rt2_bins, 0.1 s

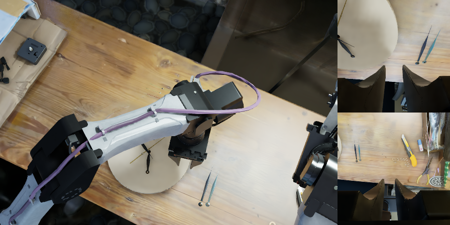R 281 -269 321, 48 1 -88, 1 -100 -1, 16. L 289 -54 69, 0 -1 -100, 10 -99 1, 25. Camera 20 -113 1111, 33 12 -94, 35 -94 0

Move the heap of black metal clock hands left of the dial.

0 128 128 128 128 128 128 208 124 139 126 128 129 133 182
